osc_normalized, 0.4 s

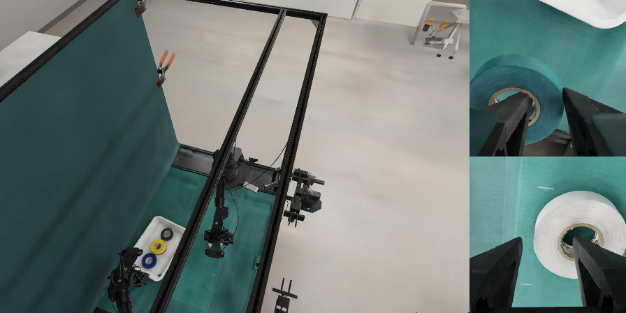R -101 -38 38, -1 0 -100, 98 17 -1, 39. L 188 282 129, -1 0 -100, -95 -30 1, 22. Camera -314 368 1459, 17 -55 -82, -95 -30 0

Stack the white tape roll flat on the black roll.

[-0.001, 0.002, -0.085, 0.000, 0.000, 0.000, -0.05, 0.000, 0.000, 0.000, 0.000, 0.000, 0.000, 1.00]
